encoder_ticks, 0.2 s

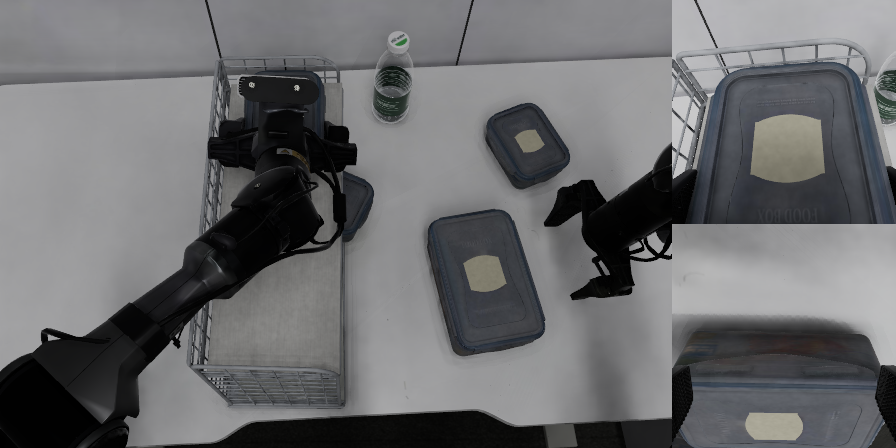R joints -7 107 -72 19 67 64, 335 -290 107, -5 32 -95, -99 -17 -1, 99. L joints -43 104 -88 51 47 -63, 453 82 247, 78 4 -63, -2 -100 -9, 94. Camera 20 30 937, 41 -1 -91, -3 -100 0
1964,3271,1223,2260,2812,2771,99,1556,3234,1051,2623,2578,1330,94

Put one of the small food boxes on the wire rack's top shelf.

1964,3271,1223,2260,2812,2771,99,1557,3237,1063,2628,2572,1324,81
